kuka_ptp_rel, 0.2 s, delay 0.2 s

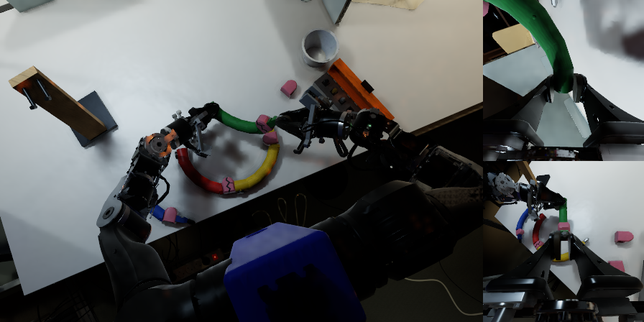R joints -14 52 -15 105 58 17 -19, 251 -161 177, 56 63 -53, 53 -77 -35, 12. L joints -40 -12 75 36 69 25 -28, 369 -27 79, 31 -85 -43, 14 49 -86, 30. Camera 93 12 919, 14 -6 -99, -41 -91 0

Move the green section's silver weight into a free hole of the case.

R: PTP_REL {A1 0.70, A2 1.79, A3 0.12, A4 2.00, A5 1.68, A6 -2.14, A7 -2.76}
R: GRIP(0.0)
L: PTP_REL {A1 -0.05, A2 -0.08, A3 0.18, A4 0.03, A5 -0.08, A6 -0.01, A7 0.06}
L: GRIP(0.0)
